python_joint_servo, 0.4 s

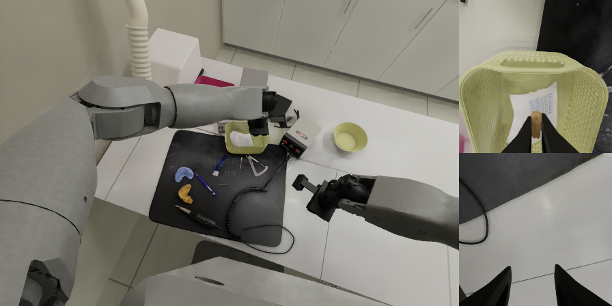R joints -63 -56 111 115 -61 -54 -7, 352 -166 141, 3 9 -100, 93 -38 0, 40. L joints 60 25 -97 -68 24 54 39, 595 66 91, 0 1 -100, -96 -27 -1, 9. Torso joints -136. Base. Head 14 66. Camera 145 72 878, 40 9 -91, 23 -97 1
right.servo_j([-1.102, -0.970, 1.944, 2.011, -1.071, -0.948, -0.127])
right.gripper.move(0.040)
left.servo_j([1.053, 0.438, -1.695, -1.186, 0.414, 0.940, 0.689])
left.gripper.move(0.009)
torso.move(-0.136)
base.move(0.000, 0.000, 0.000)
head.move(0.248, 1.148)

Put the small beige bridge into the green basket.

left.servo_j([1.020, 0.430, -1.664, -1.164, 0.383, 0.933, 0.700])
left.gripper.move(0.000)
